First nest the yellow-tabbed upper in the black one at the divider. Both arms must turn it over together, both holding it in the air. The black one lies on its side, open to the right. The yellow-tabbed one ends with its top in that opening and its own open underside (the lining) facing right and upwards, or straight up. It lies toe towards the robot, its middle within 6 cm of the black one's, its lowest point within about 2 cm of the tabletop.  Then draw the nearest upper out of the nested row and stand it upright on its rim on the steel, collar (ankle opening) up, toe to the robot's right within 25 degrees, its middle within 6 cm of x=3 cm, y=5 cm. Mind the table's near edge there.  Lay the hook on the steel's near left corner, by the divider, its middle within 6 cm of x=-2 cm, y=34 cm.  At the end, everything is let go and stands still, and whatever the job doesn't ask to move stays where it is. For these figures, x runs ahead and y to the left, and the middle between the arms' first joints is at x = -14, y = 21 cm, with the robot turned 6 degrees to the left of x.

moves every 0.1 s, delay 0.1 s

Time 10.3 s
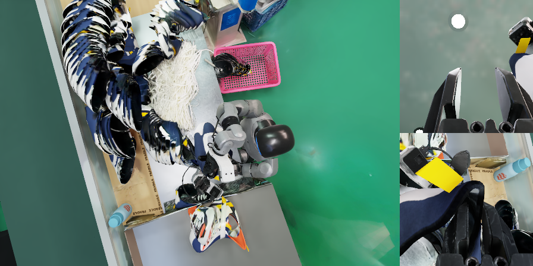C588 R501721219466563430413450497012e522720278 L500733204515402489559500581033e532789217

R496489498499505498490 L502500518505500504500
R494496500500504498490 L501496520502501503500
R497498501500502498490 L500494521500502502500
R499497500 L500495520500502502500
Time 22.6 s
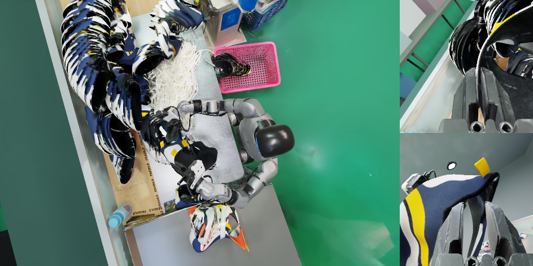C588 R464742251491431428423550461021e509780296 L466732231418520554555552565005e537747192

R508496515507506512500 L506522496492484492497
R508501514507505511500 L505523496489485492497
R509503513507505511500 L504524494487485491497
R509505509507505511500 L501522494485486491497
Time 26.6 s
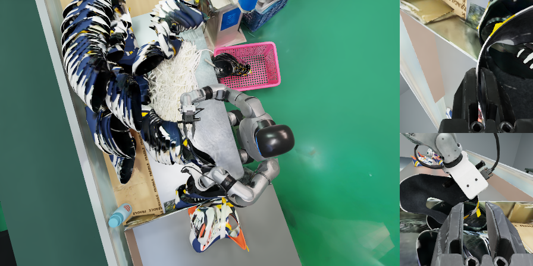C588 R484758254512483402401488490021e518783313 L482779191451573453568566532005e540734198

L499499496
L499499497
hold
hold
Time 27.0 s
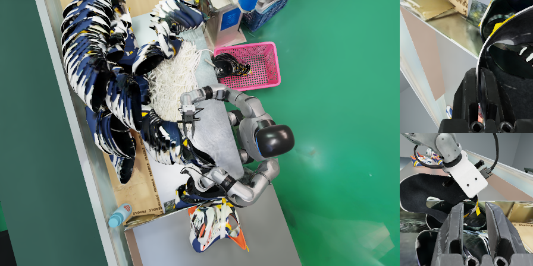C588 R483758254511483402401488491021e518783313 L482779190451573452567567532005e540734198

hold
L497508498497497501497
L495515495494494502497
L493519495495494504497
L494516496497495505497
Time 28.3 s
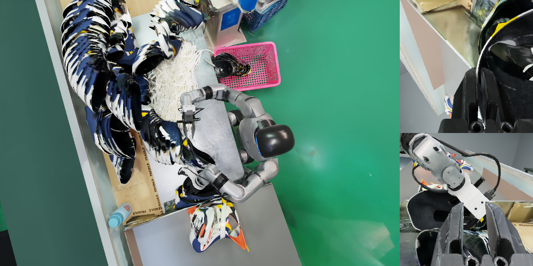C588 R483758254511483402401488491021e518783313 L478790186449563441556576533005e533745198

L498505501505500506497
L498502503504500505497e502498498
L498501505503501502497e501494502
L499501505
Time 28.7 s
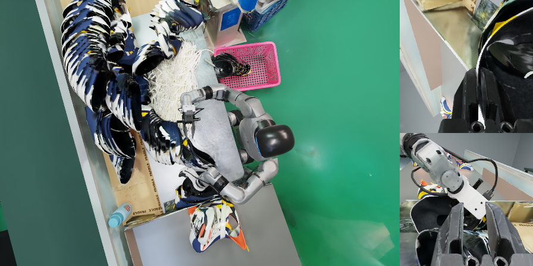C588 R483758254511483402401488491021e518783313 L477792184446561442551579535004e534748195

L500501504
L500499504
L500498504
L500499503
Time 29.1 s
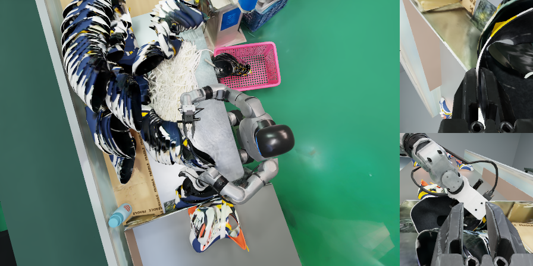C588 R483758254511483402401488491021e518783313 L477792185446561443551578536004e534747196

L500500503
L500500502
hold
L499502500501500502497
L498504499502499505497
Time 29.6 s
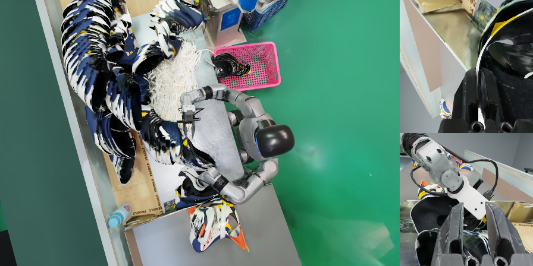C588 R483758254511483402401488491021e518783313 L477792185445561443551578536004e534747196

L498505497505499508497
L499504496507499509497
L500502496508500511497
L500502497508501512497
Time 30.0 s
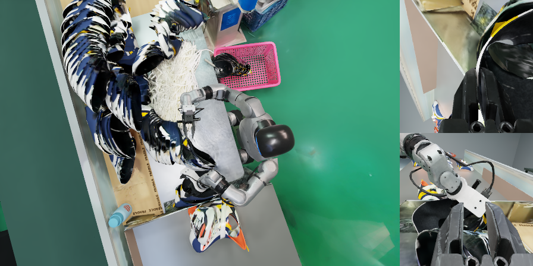C588 R483758254511483402401488491021e518783313 L477793184441560446543580542004e537749192

L499501497509501512497
L499501497509501512497
L498500499506501508497
L498499501502501505497
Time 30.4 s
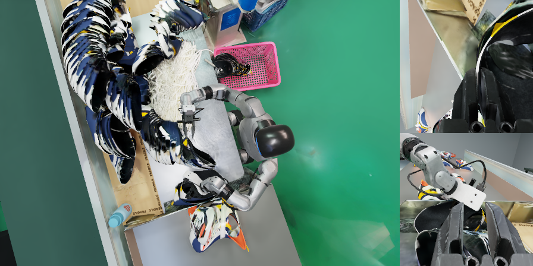C588 R483758254511483402401488491021e518783313 L478794182434557452533580550005e541752187

L498499501
hold
hold
hold
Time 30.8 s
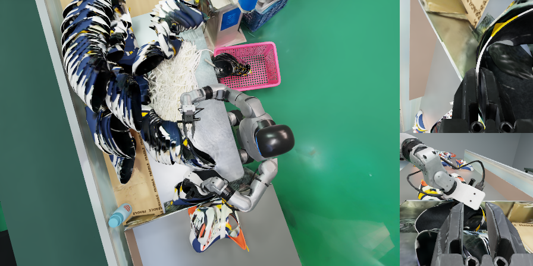C588 R483758254511483402401488491021e518783313 L477794182432556453532580550004e542752186

hold
hold
hold
L499499500500500500519
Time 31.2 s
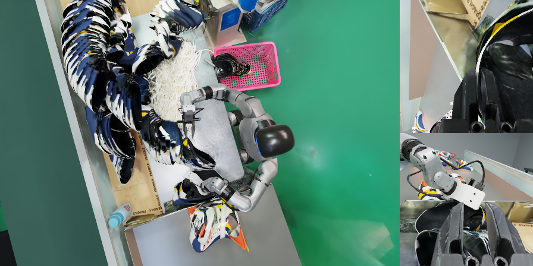C588 R483758254511483402401488491021e518783313 L477794182432556453531580551004e542752186

L500499500500500500519
L500500499500500500513
hold
hold
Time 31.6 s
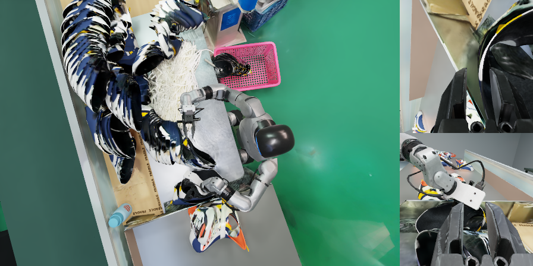C588 R483758254511483402401488491021e518783313 L477794182431555453531581550022e542752186

hold
hold
R500501500500500500509 L506496506
R500501500500500500509 L511492513
R502501497502500502505 L512490518504501499500
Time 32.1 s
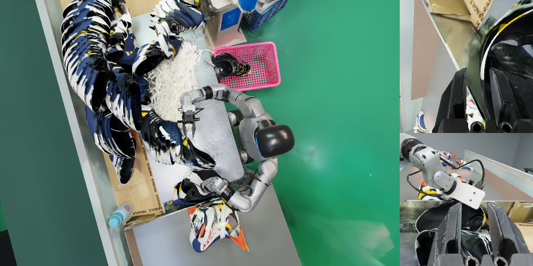C588 R483758254511483402401488491027e518783313 L478793183431555453530581550022e542752186

R503502495503499504500 L508490518508503499500
R505504491506499507500 L499490515513505499500
R507505488508498509500 L493492514517507499500
R509506486510498510500 L486490512519508500500
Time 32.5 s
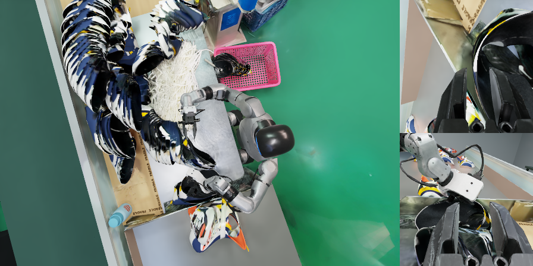C588 R485759252513488402402484489029e518782313 L480790188431561461534575557022e544750185

R509506485511498511500 L483488511519508501500
R509507485511498511500 L485487510518510500500
R509507486511499511500 L489487509517511499500
R508508487510499511500 L496485507513514497510
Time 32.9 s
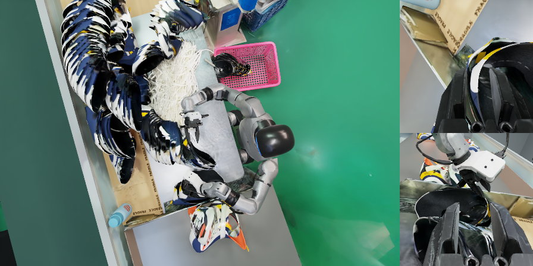C588 R488760247516501401405473484029e516780313 L475787192428568484541560569022e547748184

R508508488510498512500 L501485507511517496510
R507509489510498512500 L505484506508519495506
R507509490510498513500 L507484507506520494500
R507509490510499513500 L508484509505519494500
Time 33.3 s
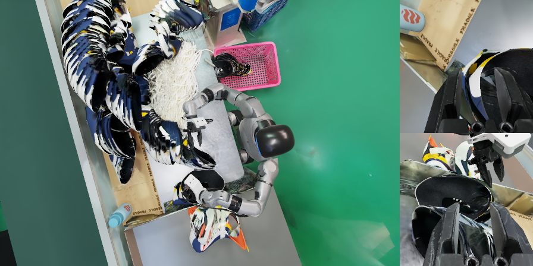C588 R492763244518515403410463478029e515778312 L476782194431572507557547567032e550746183

R507510490511498514500 L508484510505517494500
R508511489512498515500 L505485513504513495500
R507513488513498516500 L503486516504510496500e493499504
R507514488513498518500 L502488521503508496500e492499505
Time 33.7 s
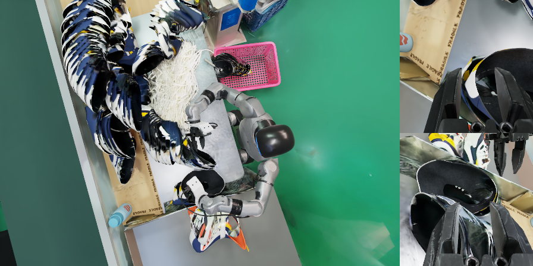C588 R495766240518531406418452469029e514775312 L478776197439576524572540557032e550744184

R506514488513498518500 L501486522504506497500
R506514490513498519500 L502486523503505496500
R505513491513498519500 L503486523504505497500
R503514492512498519500 L504487523505505497500
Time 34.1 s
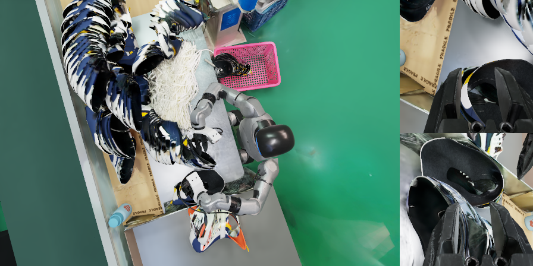C588 R499771236513548413432440457029e512772311 L479772205445578530578535552032e548743185

R503515492512498519500 L505489524506506497500
R502519492513498519500 L505490524508507498500
R502522492513498519500 L506491522509507499500
R501524492513498518500 L506491521511508500500
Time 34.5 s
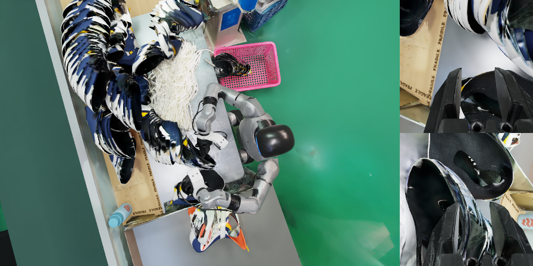C588 R501777234504562422449434445029e510768309 L480769211449577538582531548032e546741187

R501523492512498517500 L506493520511508500500
R499516494508499512500 L505495516509507500500
R499513496507499512500 L505494514508506501500
R499510496506499513500 L505494513508506501500
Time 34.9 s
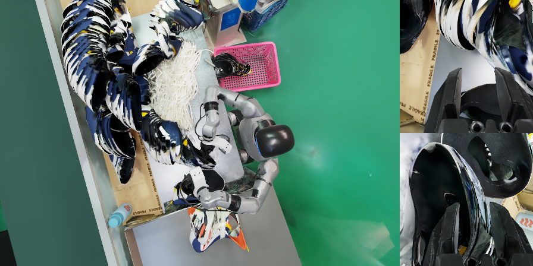C588 R503784232495572431462435434029e508766306 L481767216452573548585527544032e546742187

R500509495505498513500 L505494513508506501500
R498506496503499509500e498503492 L504495511507505500500
R497504496502499508500 L504495510506504500500
R497503496502499509500 L504496509506504500500
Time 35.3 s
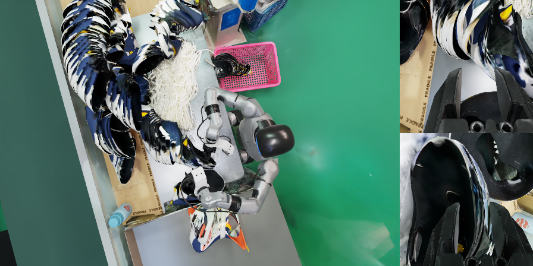C588 R504788231489575435473435429029e507766304 L482765219453569555587526541032e547743186

R498505497503499509500 L504496509507504500500
R499504496503499509500 L504495510507504500500
R499504496503499509500 L504494510507504501500
R498502497502500507500 L504496509505503500500
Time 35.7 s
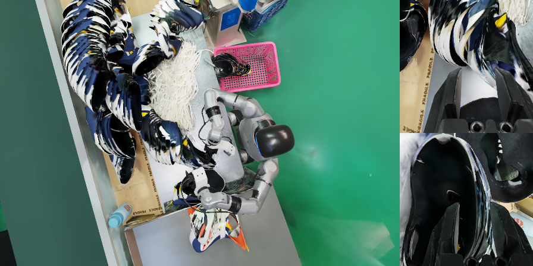C588 R505790230484577438480436426029e506766302 L483764221454566560588525540032e547744186

R497500498501501505500 L503497507504503500500
R496498498 L502498505503502500500
R496497498 L501498505503501500500
R497497498 L501498504503501499500
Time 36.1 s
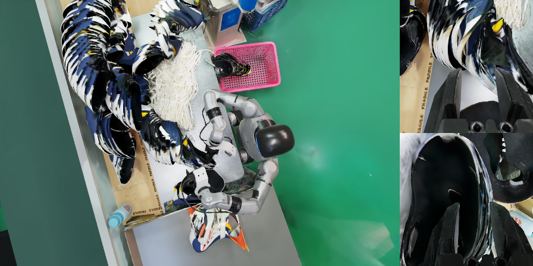C588 R505791230481577439483437424029e506765300 L483764222455564562589525539032e547744185

R497497498 L501499504
R497497498 L501499503
R498498499 L501500502
R498499499
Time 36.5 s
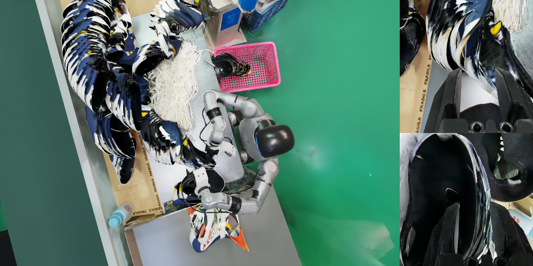C588 R505790229480577439484436425029e506765300 L484763222456563563589524539032e547744185

hold
hold
hold
hold
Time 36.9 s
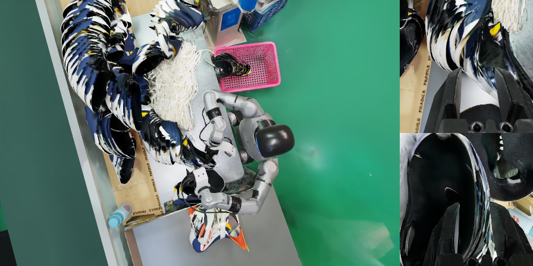C588 R504790229480577439484436425029e506766300 L484763222456563564589523539032e547744185

R497504496499499501500
R494508492
R494510491500498501500
R493510494
R494508496
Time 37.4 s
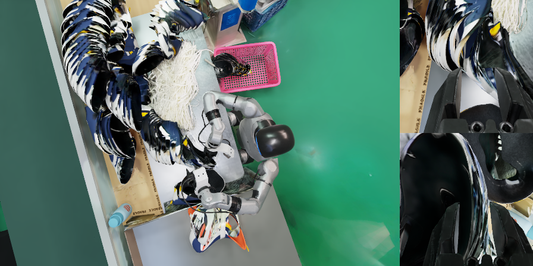C588 R503792227479576438486435425029e505766299 L484763222456563564589523539032e547744185

R494506497
R497505498
R497505499
R496505499
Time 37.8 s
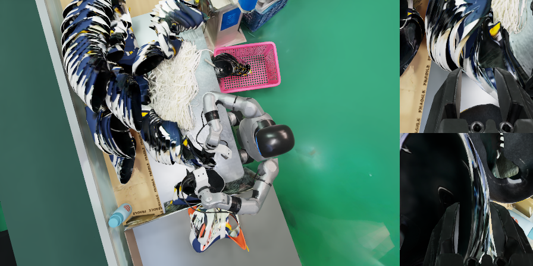C588 R500794226479576438486435425029e505767298 L484763223456563564589523539032e547744185

R495505498
R497504498
R499503499
R500502500
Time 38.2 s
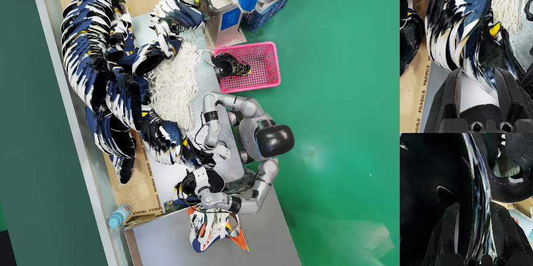C588 R499795225479576438486435425029e505767298 L484763223456563564589523538032e547744185

R501502500499500500471
R501502500499500500471
R502502501500500500484
R502503503501500499487
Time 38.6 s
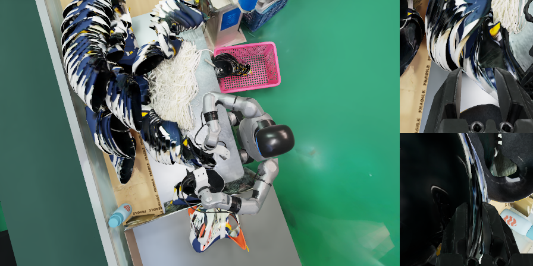C588 R498794224478575437487434426013e505767298 L484763223456563564589523538032e547744185

R502503503501500499487
R502503502501500499487
R501503501
R501503501
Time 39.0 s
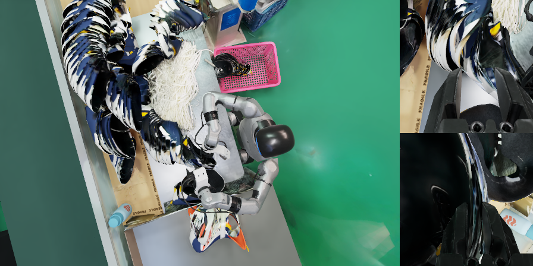C588 R498794225478574437487434426013e506767298 L484763223456563564589523538032e547744185

R501503501
R501503501
R501503501
R501503501
R501503501
R501503501
R501503501501500499514
R501503501501500499506
R501502501
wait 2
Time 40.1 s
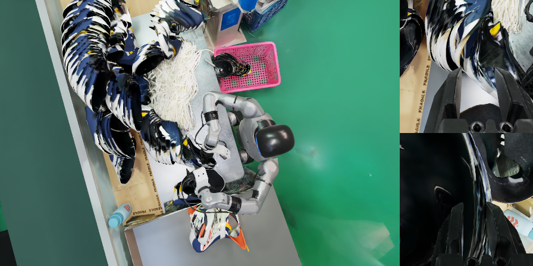C588 R499795225479575438486434426020e506768298 L484763223456563564589523538032e547744185

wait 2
R502499501
R504498502
R505498502
R503498501
R501498500
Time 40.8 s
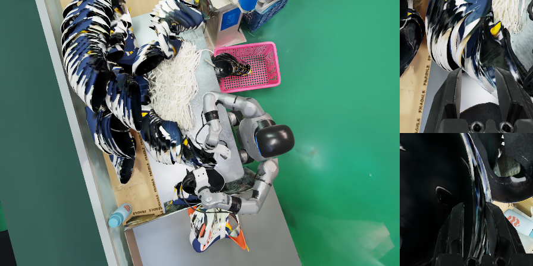C588 R500795226479576438485435425020e506768299 L484763223456563564589523538032e547744185

R499497499499500501480
R499497499499500501481
R499496498498500501493
R499497499
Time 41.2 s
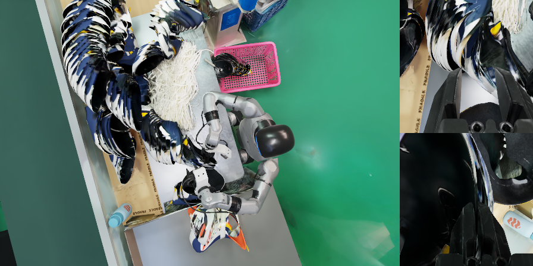C588 R500795226480576439486436425003e506768299 L484763223456563564589523538032e547744185

R499497499
R499498499
R499498499
R500498499
hold
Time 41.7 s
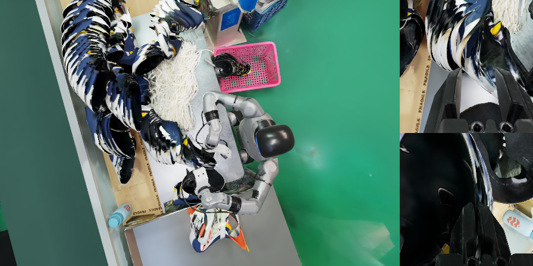C588 R500795226479576438486435425003e506767299 L484763223456563564589523538032e547744185

hold
R507496507 L503499503501502500500
R514493515 L507498506503505499500
R519492520500499499498 L511497508505507499500
R520492521 L511496509505507499500
R517493519500500494498 L511496509505507499500
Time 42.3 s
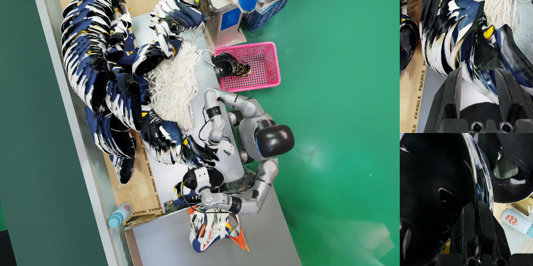C588 R504792231479575437487434426003e507767303 L486763224460561568591521535032e547745185

R515494517500501491498 L510497509505506499500
R511494513499502485498 L510497508505506500500
R508493510498502481498 L510497507504506500500
R506493507498502478498 L509496507504506500500
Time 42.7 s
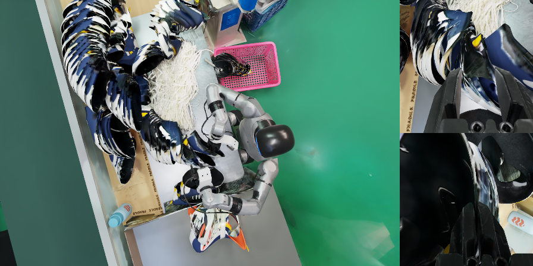C588 R509789236487576436478435428003e509767308 L489762227465558574594519529032e548745184

R504492506498502477498 L509497507504505499500
R504491506497502477498 L509497507504505499500
R503489506496502477498 L510497507504506499500
R503484507493500478498 L511495507505507500500
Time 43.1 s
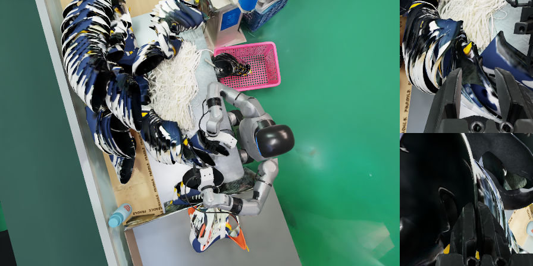C588 R510786238505574433460440431003e511768311 L492761229471555578596517524032e549746183

R503479508491499479498 L513495506505507500500
R504473509488498480498 L515493507506508500500
R504470509487497481498 L516493507506509500500
R503468510486497482498 L516493507506509500500
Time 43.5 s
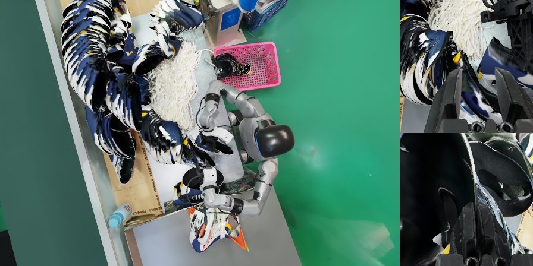C588 R511778240522562425446444438003e513771313 L497760231478550584597516517032e550747183

R503468510485497482498 L516493507506509500500
R503468510485496481498 L517493507506509500500
R503469510485496481498 L517493506506509500500
R500470511486495481498 L517492504506509501500
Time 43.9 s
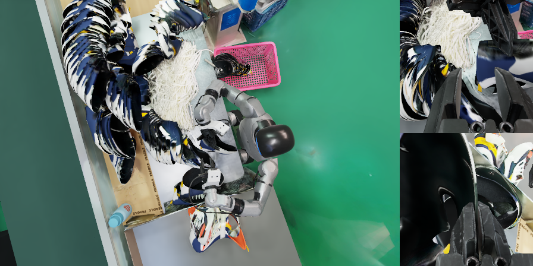C588 R511766243535542416436445446003e514773314 L502758234487544589599515507032e551748182

R498472512486495480498 L518492503506510501500
R495474513487494480498 L518492501506510501500
R494475514487494480498e501499501 L518493500506511500500
R493476514487494480498e500498501 L518493499506511500500e501508497
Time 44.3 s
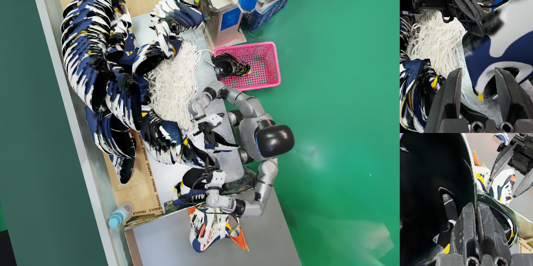C588 R510756247546518413427452451003e514775314 L508755234497538592599516497032e552749181

R493476513487493480498 L518493499507511501500
R493476512487493480498 L518492498506510501500
R493475513487493480498 L519491499506510502500
R493475514487493480498 L519492499506510501500
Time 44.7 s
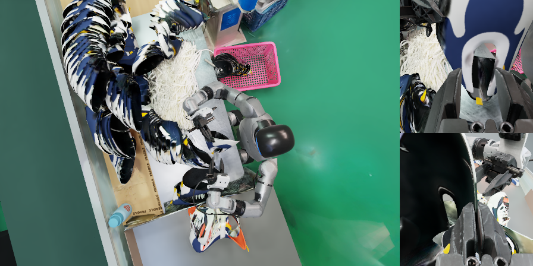C588 R507747252552494415420462454003e514775313 L514753234508532594598517486032e553752180

R493475514487493481498 L518493499506511501500
R493475513487493481498 L518492499506511500500
R493474513487493481498 L518492499506511500500
R492475513488493481498 L519494501506510500500
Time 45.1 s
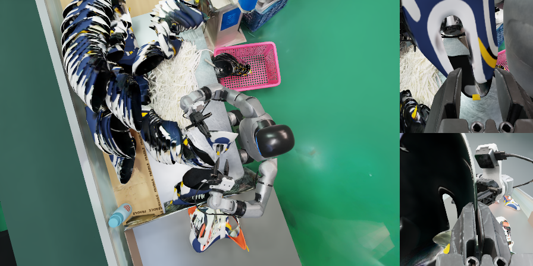C588 R504739256553469421415473454003e513776311 L520751233519526595595519475032e553753179

R493478512489494483498 L518495502505509500500
R495485508492495488498 L513497502504506500500
R498491504495496493498 L509499506503504500500
R499496502498497495498 L507501508502503500500
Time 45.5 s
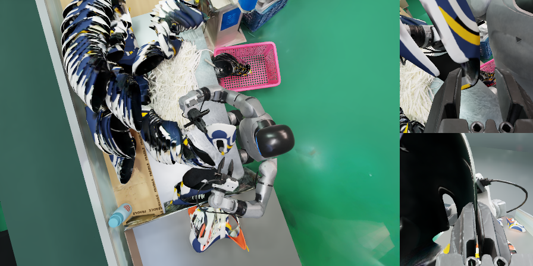C588 R501732260549451429414482452003e513777310 L525750234528521594592521468032e554753179

R500497501499497497498 L507501510
R500497501499498497498 L505501508
R500498500499498497498 L505502507
R500498500499498497498 L504501506501501499500
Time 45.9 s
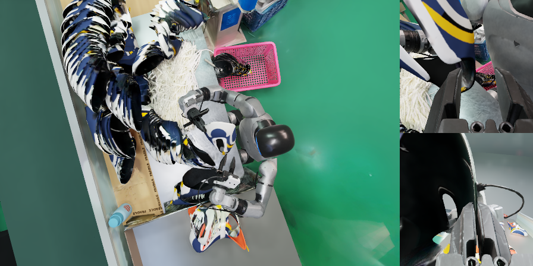C588 R500730260548447430414484452003e513777310 L527750237530521593591522466032e554754179

R501499500499497498498 L504501506
R501499500499497498498 L503501506
R501499500499498498498 L503501505502501499500
L502500503
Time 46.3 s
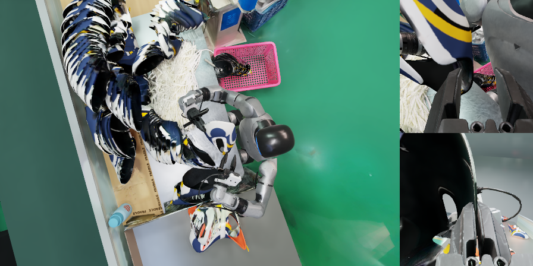C588 R500729261548445431414485452003e513777310 L528751239530520593591523465032e554754179

L501500502
R502501499
R502502499
R501502499
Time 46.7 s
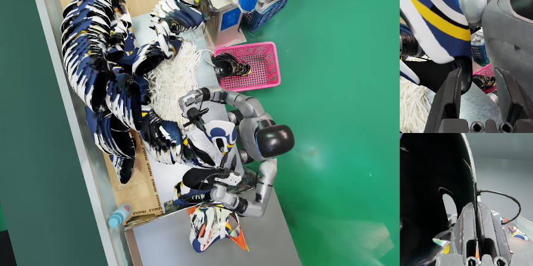C588 R500729261547445432414486452003e513777310 L528751240531520593591523465032e554754179

R501501499
hold
hold
hold
